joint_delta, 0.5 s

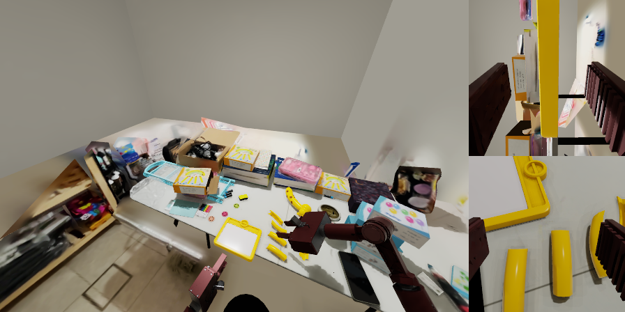R joints 121 -62 -98 -108 58 82 -24, 508 -206 122, 50 56 -66, 75 -66 0, 61. L joints 68 68 -7 -84 94 49 -34, 444 41 4, 86 -51 1, 1 0 -100, 45. Base. Camera 95 -1 705, 87 0 -50, 0 -100 1

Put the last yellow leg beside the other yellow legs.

done
